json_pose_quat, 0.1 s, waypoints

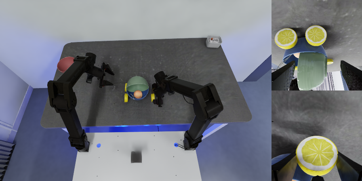R 291 -114 54, 10 33 -94, -99 -3 -12, 57. L 383 146 141, 6 -67 -74, 99 -2 10, 69. Camera -163 -17 920, 51 2 -86, -1 -100 -2
{"right": {"position": [0.291, -0.114, 0.054], "rotation": [0.157, -0.713, 0.679, 0.077], "gripper": 0.057}, "left": {"position": [0.383, 0.146, 0.141], "rotation": [0.285, 0.680, 0.638, -0.222], "gripper": 0.069}}

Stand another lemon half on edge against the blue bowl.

{"right": {"position": [0.295, -0.110, 0.054], "rotation": [0.162, -0.707, 0.683, 0.088], "gripper": 0.046}, "left": {"position": [0.384, 0.146, 0.141], "rotation": [0.288, 0.679, 0.637, -0.223]}}
